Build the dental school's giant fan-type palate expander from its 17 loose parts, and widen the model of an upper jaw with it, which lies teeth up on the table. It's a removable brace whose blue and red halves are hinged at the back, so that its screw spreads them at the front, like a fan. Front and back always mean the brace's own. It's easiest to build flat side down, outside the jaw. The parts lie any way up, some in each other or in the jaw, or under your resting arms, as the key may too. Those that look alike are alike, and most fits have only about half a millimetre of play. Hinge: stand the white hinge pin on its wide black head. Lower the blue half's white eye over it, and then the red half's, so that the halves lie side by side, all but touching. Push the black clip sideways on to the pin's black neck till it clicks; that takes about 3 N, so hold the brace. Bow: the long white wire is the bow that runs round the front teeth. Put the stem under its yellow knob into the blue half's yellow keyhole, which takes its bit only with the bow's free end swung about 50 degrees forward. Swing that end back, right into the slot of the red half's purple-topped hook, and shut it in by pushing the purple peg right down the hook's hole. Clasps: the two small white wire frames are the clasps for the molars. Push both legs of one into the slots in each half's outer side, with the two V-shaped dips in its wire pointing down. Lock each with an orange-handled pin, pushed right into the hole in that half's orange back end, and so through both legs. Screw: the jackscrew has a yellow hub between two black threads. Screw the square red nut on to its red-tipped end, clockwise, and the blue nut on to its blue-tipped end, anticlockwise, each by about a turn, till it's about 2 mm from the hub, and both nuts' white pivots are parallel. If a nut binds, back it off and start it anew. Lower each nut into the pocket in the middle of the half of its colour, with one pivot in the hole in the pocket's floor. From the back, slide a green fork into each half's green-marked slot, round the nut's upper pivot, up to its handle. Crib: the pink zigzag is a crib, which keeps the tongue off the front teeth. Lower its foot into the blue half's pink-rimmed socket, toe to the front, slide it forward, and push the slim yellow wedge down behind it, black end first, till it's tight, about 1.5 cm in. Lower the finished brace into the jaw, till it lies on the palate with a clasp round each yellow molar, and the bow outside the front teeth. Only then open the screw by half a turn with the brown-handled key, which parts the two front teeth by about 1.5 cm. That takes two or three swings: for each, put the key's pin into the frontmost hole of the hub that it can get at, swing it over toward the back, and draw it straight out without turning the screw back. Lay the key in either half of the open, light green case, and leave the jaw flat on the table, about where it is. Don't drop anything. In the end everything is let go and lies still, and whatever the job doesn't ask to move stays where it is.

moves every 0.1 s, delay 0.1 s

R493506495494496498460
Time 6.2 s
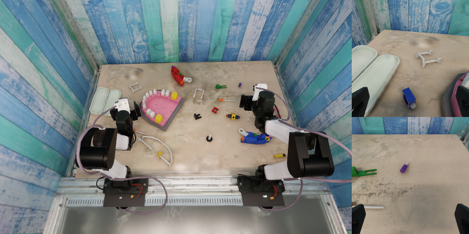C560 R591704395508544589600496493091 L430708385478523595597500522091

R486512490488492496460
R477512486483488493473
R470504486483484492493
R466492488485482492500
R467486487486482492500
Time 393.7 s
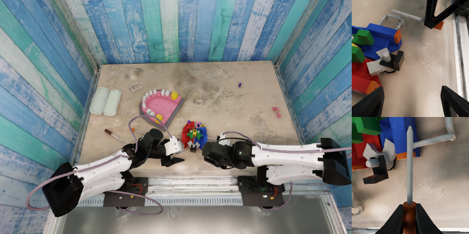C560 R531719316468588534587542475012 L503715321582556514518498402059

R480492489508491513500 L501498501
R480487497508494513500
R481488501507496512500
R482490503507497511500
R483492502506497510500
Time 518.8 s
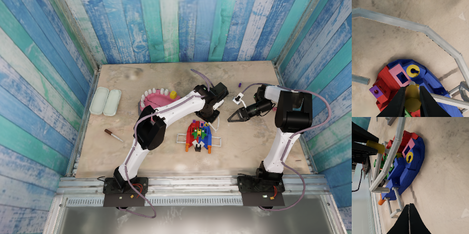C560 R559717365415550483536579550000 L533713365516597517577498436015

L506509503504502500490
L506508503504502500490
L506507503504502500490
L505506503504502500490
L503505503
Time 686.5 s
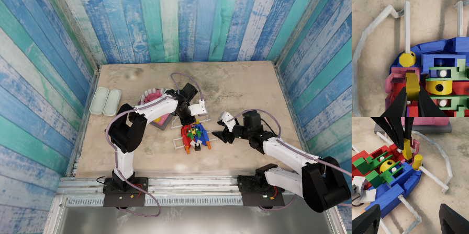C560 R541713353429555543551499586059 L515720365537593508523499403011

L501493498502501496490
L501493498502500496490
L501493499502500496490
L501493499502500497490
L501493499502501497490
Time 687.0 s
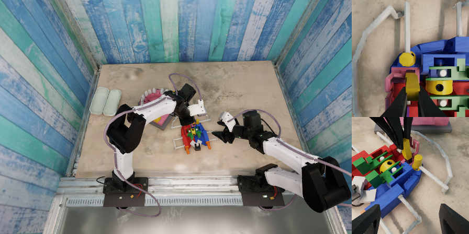C560 R541713353429555543551499586059 L515720365540591508523499403011

L500494498502500497490
L500494498502500497490
L500494498502500497490
L500494498
L500494498
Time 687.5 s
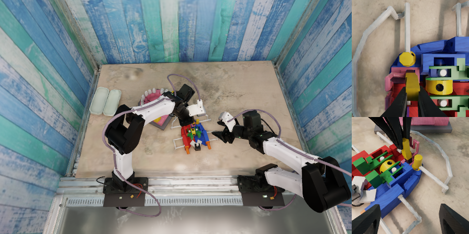C560 R541713353429555543551499586059 L515720365542590509523499403011

L501494498
L501494498
L501494498
L501494498
L500494498
L501494498
L501494498
L500494498
L501494498
L500494498
L499494498501500500490
L498495498500500501490
L496496497
L495496497500500502490
L495496497
L495496497
L495496497
L495496497
L496498497
L496500498
L497502498499499502490
L498504499
L498504499
L498504499
L498504499
L499505499498500501490
L499505499
L499505499
L499504499
L499504499
L500504500
L500504500
L500504500
L500504500
L500504500
L500504500
L500504500
L500504500
L500504500
L499502500500500501490
L498499499
L497497499
L496495499501499502490
L495496498
L494496498500499503490
L493497497
L492497496499499503490
L492498496499499504490
L492499496499499504490
L492501496499499504490
L492502496498499504490
L494503496498499503490
L495504497498500503490
L497505498
L498505498498500502490
L498505498
L498505498
L498505499
L497505499
L497505499
L497505499
L497506499
L497506499
L497506499
L497506499
L497506499
L497506499
L497505499
L496503498
L495501498499499503490
L494499497499499503490
L492497497500499503490
L491498496499499504490
L490499495499499505490
L489500494498499505490
L487500494498499506490
L487500493498499506490
L487500494498499506490
L487500494498499506490
L487500494498499506490
L487500493498499506490
L487500493498499506490
L488500494498499506490
L490499495499499504490
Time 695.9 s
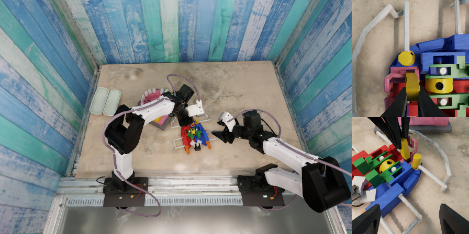C560 R541713353429555543551499586059 L513721364540591508523498403011

L494498496
L494498496
L495498497
L496498497
L499498498
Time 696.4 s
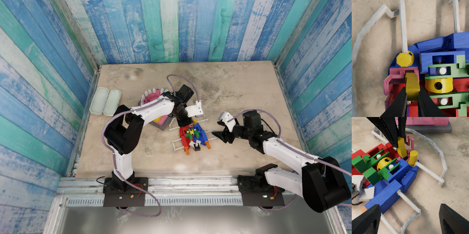C560 R541713353429555543551499586059 L511721363537593508524499403011

L501498499
L502498499
L503498499
L503498500
L503498500
L503498500
L503498500
L503499501
L503499501
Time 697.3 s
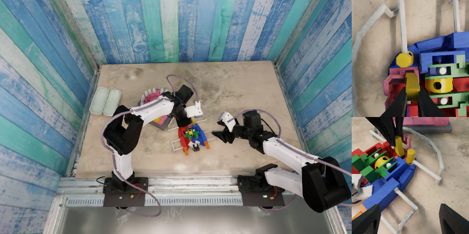C560 R541713353429555543551499586059 L510721363536593508524499403011

L503499501
L503499501500500499490
L503499501
L504499501
L504499500500500500490
L504499500
L504499500500500501490
L503499501
L503500501
L503499502500499502490
L502500502
L503500502
L505500504501499500490
L505500504
L505500504
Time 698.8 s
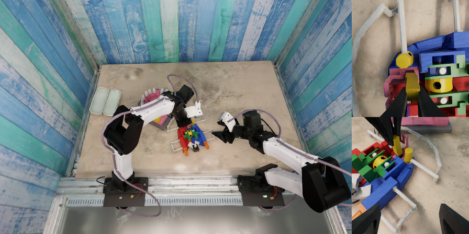C560 R541713353429555543551499586059 L510720362533594507526498403011

L505500504501499499490
L505500504
L505499504501499500490
L504499502
L503499502
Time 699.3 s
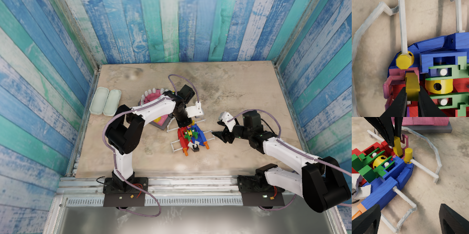C560 R541713353429555543551499586059 L510721362531595506527498404011

L502499502
L502498502
L502498502501500500490
L502499502
L502499501
L501499501501499501490
hold
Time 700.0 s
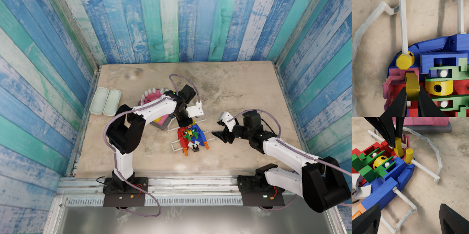C560 R541713353429555543551499586059 L510721363531595507527498404011

hold
L500500501500499501490
hold
hold
L499500500500499502490
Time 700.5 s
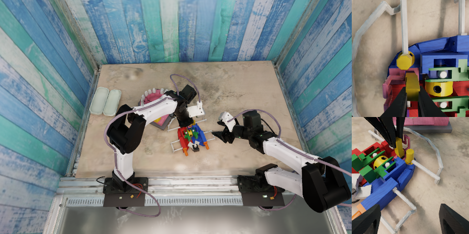C560 R541713353429555543551499586059 L511721363530595507528498404011

hold
hold
hold
L499501500499499502490
hold
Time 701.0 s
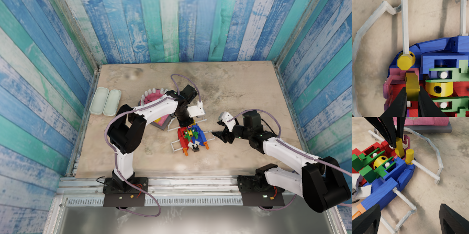C560 R541713353429555543551499586059 L511721363529596508529499404011

hold
L499501499
L499501499
L499501499500499502490
L499501499
L499501499
L499501499
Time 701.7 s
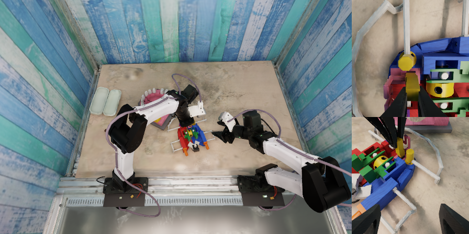C560 R541713353429555543551499586059 L511721363527596508530500405011

L499501500499499501490
L499502500
L500503501500500502490
L500504501
L501505501500500502490
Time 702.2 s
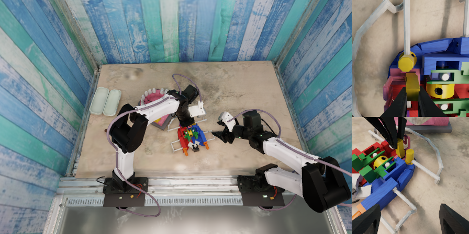C560 R541713353429555543551499586059 L511722363526596507530499405011

L500503501
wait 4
L501502501
L502504502
L502506502
L501508501
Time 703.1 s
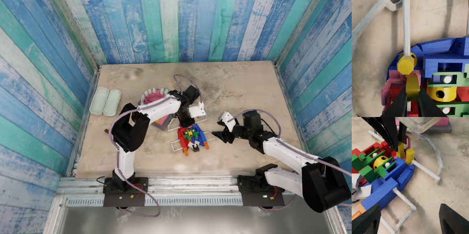C560 R541713353429555543551499586059 L511723363524597507530499405011

L501508501
L501511501
L501513500
L500515500
L500515500
L500515500
L500515500
L500515500
L500514499
L500514499
L500514500
L500514500
L500514500
L500514499
L500514500
L500514500
L500514499
L499511499
L498507497499500501490
L499503499
L500500500
L500500500500500500514
L500500500500500500508
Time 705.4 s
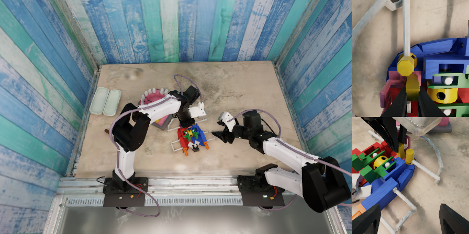C560 R541713353429555543551499586059 L511724363524597507530499405013

L500500500500500500506
hold
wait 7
L498494498499500501500
L497490496
L496482496
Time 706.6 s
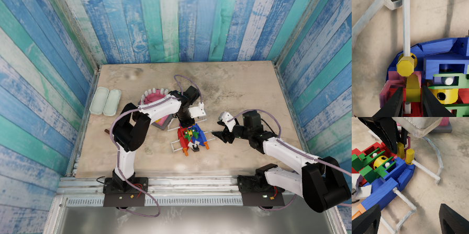C560 R541713353429555543551499586059 L511724363524597507530499405020

L496475496498500501500
L497467497
L497462497499499500500
R506500499500498500500 L495467496500495501511
R511499498499496500500 L493472495500492502511
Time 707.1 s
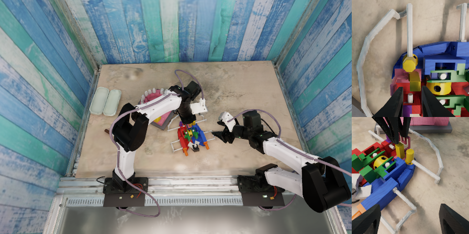C560 R541713353428555543551499586059 L512716364524597507531499405024

R515498498499496500500 L493477492499486503506
R516495499499497500500 L496477490500482503500
R515491502501498500500 L497480488500477504500
R516489505501499500500 L498482486500474504500
R511491503 L497483487501472504500
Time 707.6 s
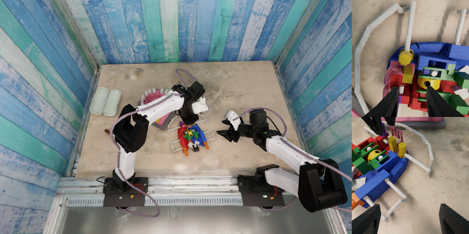C560 R549713355429556543552500585059 L513714361516598508550498413030

R505493500 L496483487502471503500
R500497496 L496483488503471503500
R499498496 L495484488504471503500
R500497498 L495484488505471502500
R500497498 L494484488505471502500
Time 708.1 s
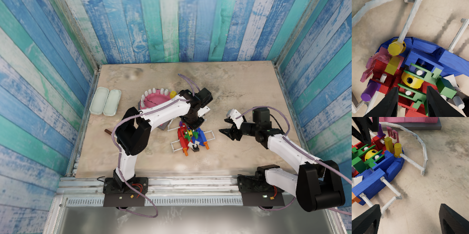C560 R550712355429555543551499586059 L515715355508599512574502433030

R500497499 L493484488506470502500
R500497500 L492485488506470502500
R500497500 L492485488507471501500
R500498500 L491485489508471501500
L491485489509471500500
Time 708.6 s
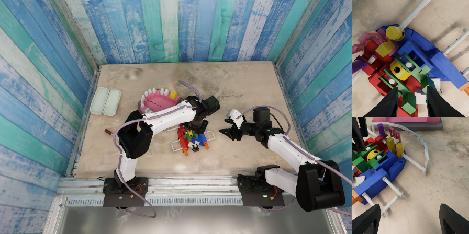C560 R550711355428555542550500586059 L517714350501598519592507461030

L490485489509471500500
L489486489510471500500
L488486489510471500500
L487487489511472499500
L487487490512472498500
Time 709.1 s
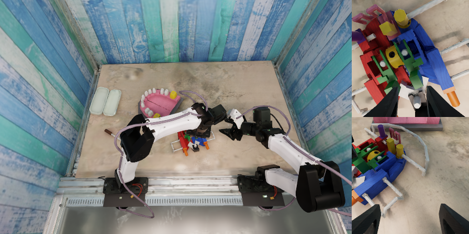C560 R550711355428555542550500587059 L519713345496596527599507492030

L487487490512473498500
L486488490512473497500
L486491491512476497500
L486494492511479498500
L487497495509484498500
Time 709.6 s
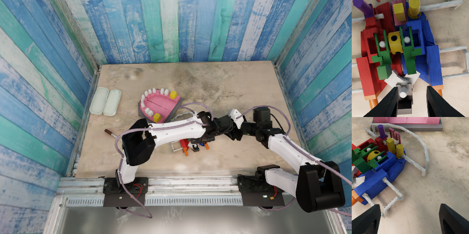C560 R550711355428555542550500587059 L521713340492593536598501520030

L489500498508489498500
L489500501506493500500
L491499503505496500500
L492498503504498500500
L491501503504499501500
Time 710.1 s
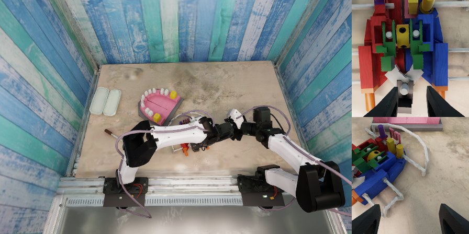C560 R550711355428555542550500587059 L520715339490592538596498529030

L490503502503500502500
L490503502503500502500
L491502502503500502500
L491500502503500502500
L492498502503500502500
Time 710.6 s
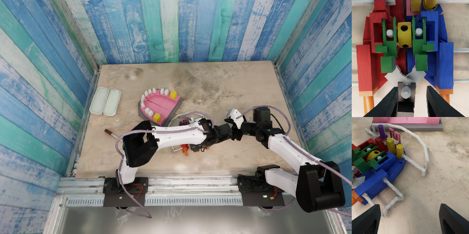C560 R550711355428555542550500587059 L519718339490592538596499529030

L492497502503500502500
L491497502503500502500
L491497502503500502500
L491497502503500503500
L493495502503500502500
L495494502
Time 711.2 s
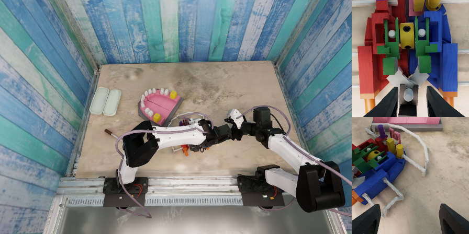C560 R550711355428555542550500587059 L518718339488591539596500529030

L496495501
L496495500
L498497500
L497499499
L497501499
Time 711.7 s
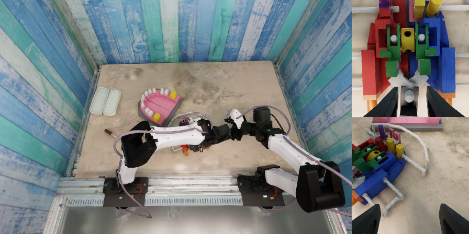C560 R550711355428555542550500587059 L518717339489590541596499529030

L498501499
L498501499
L498501499
hold
hold
hold
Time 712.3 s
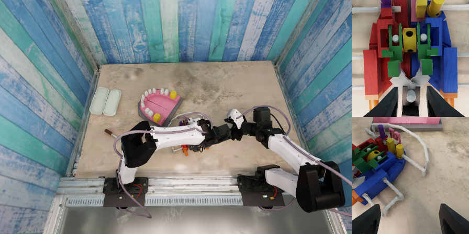C560 R550711355428555542550500587059 L517717339488590541596500529030

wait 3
L502506501
L503512502500500498500
L502518502
L503520503500500498500
L508514504500500496500
L510511506500501496500
L509512506500501497500
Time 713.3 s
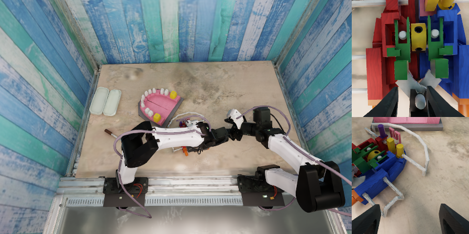C560 R550711355428555542550500587059 L515721338486590540596502529030

L507511506
L505510508
L504509509
L504509511
L504508511
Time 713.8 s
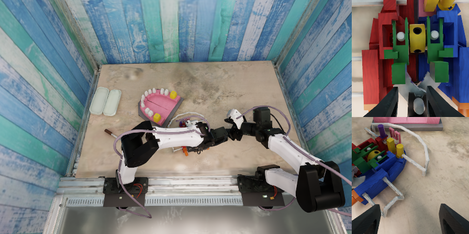C560 R550711355428555542550500587059 L514723340486590541595501530030

L505507511
L505507510
L505507508
L506507507
L506507506
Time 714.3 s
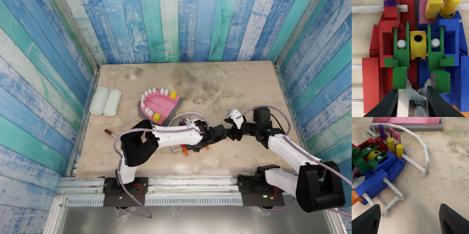C560 R550711355428555542550500587059 L514723341486590541596501530030

L506506506
L506506506
L506506506
L505506505
L504506504
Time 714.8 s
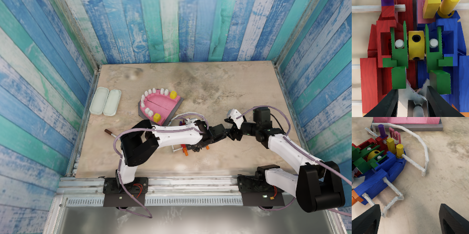C560 R550711355428555542550500587059 L514723342488591540596501529030

L503505504
L502505503
L502504502
L502502502
L502501501
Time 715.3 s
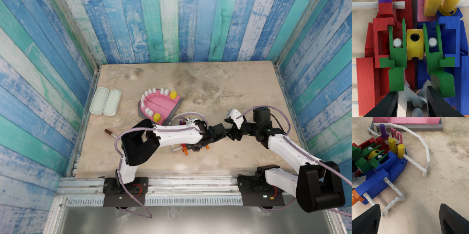C560 R550711355428555542550500587059 L514724342487591539596501528030

L502500501
L502499501
L502499501
L502499501
L502499501
L502499501
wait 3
L502499497
L502499494500499500500
L502499493
L504499492
L504499491
L507498492
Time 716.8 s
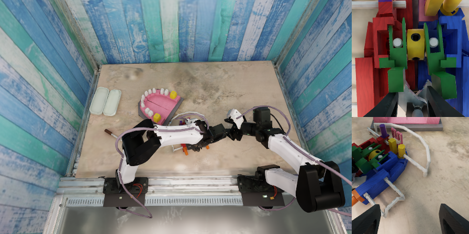C560 R550711355428555542550500586059 L515725342487590540596501529030

L510497492
L511496492
L509495492
L506495491
L505495491
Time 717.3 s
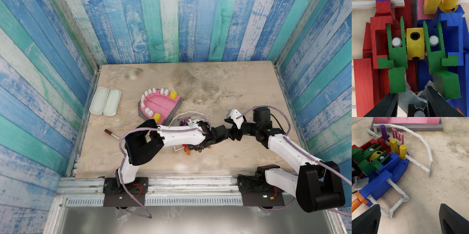C560 R550711355428555542550500587059 L516726343486590541595501530030

L505495491
L505495491
L504495492
L502496494
L497499496
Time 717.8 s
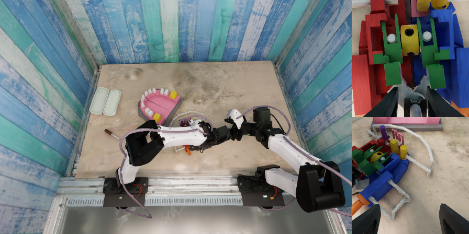C560 R550711355428555542550500586059 L520724341489590542596498529030

L493501497
L493501498
L493500498
L493500498
L495500498
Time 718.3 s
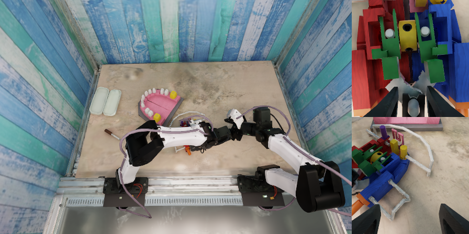C560 R550711355428555542550500586059 L519724341489591540596499529030

L496500499
L497500500
L498500500
hold
L500500500500501500505
L502500501500501500505
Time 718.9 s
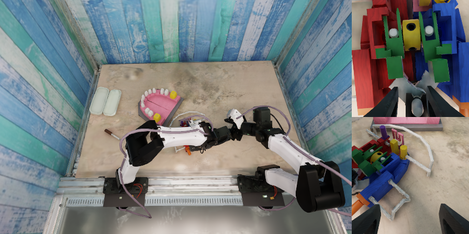C560 R550711355428555542550500586059 L519724340488591540596500529033

L504500501
L505500502
L505500502
L506500502
L506500502
L506500502
L505501502
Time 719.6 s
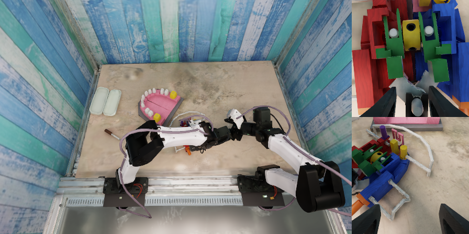C560 R550711355428555542550500586059 L519724340488591540596500529034

L505501502
L504501502
L503502501
hold
hold
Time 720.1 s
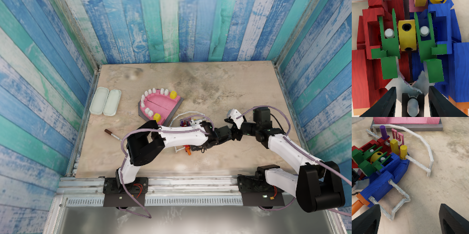C560 R550711355428555542550500586059 L520724341488591540596500529034

hold
hold
hold
L500500503
L500500506
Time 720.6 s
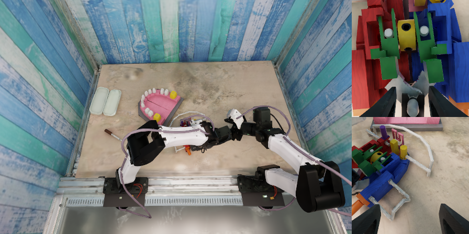C560 R550711355428555542550500586059 L520724341488591540596500529034

L499500508
L499500509
L498500510
L499500509
L500500507
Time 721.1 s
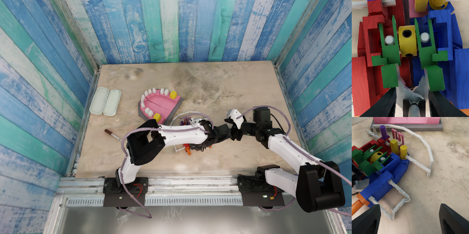C560 R550711355428555542550500586059 L519724343487591540596501528034

L501500505
L502500505
L502500505
L502500504
L502499504
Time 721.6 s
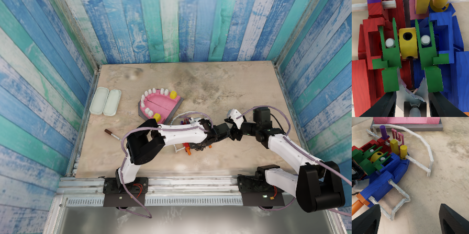C560 R550711355428555542550500586059 L519725343487591539596501528034

L502499504
L501499504
L501499503
L500499503
L500499502
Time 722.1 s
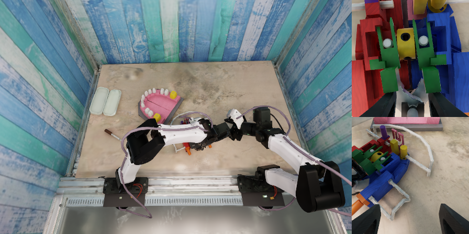C560 R550711355428555542550500586059 L519725343488591539596500528034

L499499502
L498499501
L498499501
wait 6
L498497497
L498495494501500502500
L497488493500500502540
L496482492500500503540
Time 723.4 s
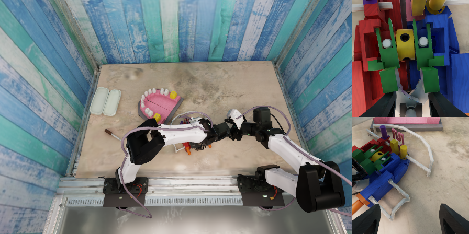C560 R550711355428555542550500586059 L520724344489591540596499528053

L496475491499500503538
L497472489498501502518
L497475490496501500510
L496479492494501499500
L494484495490501498500
